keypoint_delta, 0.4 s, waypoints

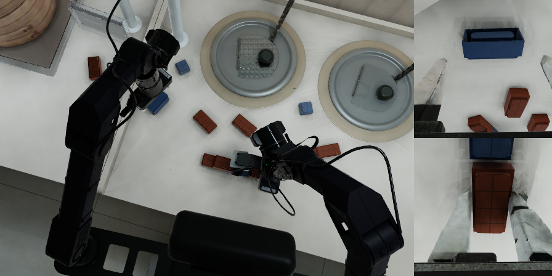R 147 944 120, -15 99 3, 26 0 97, 31. L -136 907 317, 0 100 0, 67 0 74, 86. Camera 967, 0 97 22, 100 0 0

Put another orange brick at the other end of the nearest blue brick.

R499502501504500510497500485 L500505502496500498506501502
